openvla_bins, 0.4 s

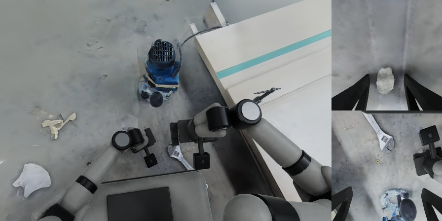R 73 84 726, -16 32 93, -98 7 -19, 90. L -108 142 962, -14 31 94, -89 38 -25, 44. Camera 978, 13 -30 -94

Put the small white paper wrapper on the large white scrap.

128 128 128 128 128 128 253 129 128 126 129 128 128 130
